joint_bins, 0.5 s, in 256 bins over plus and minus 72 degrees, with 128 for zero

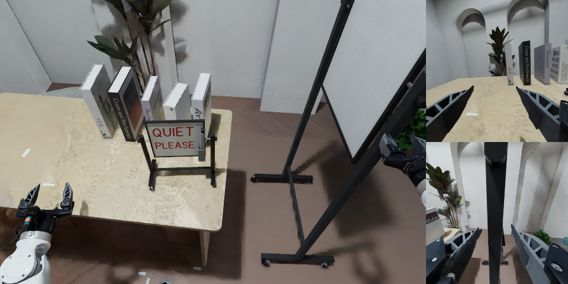R joints -83 -33 93 -107 61 27 -8, 583 -368 358, 98 9 -17, 9 -100 0, 55. L joints 102 -59 -119 -66 -29 -21 -22, 430 609 125, 97 24 3, 25 -96 -11, 78. Camera 79 38 852, 64 9 -76, 14 -99 0

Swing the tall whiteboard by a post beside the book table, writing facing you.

142 125 116 138 124 128 131 41 128 128 128 128 128 128 128 255
